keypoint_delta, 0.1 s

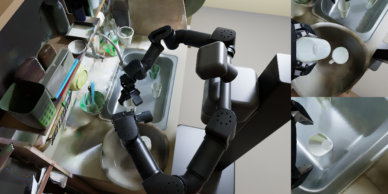R -101 1209 708, 0 100 0, -83 0 -56, 107. L -89 1029 396, 1 100 -1, 32 -2 -95, 69. Camera 1336, 0 85 52, 100 0 0

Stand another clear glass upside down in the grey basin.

R502537500499499504500501502 L500500500495500515505500484
